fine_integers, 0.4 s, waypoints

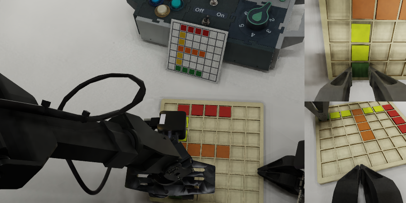R 190 -93 18, 23 81 -54, 96 -28 -1, 0. L 150 74 20, 0 0 -100, -5 -100 0, 22. Camera 0 4 729, 42 16 -89, 7 -99 -14
19041,-9271,1838,-18795,-13985,-10112,0,15006,7365,2041,31362,-768,16,2216

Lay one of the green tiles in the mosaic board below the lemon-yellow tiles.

19040,-9346,1554,-18918,-14038,-9971,0,14906,7565,2047,31372,-880,1,1204
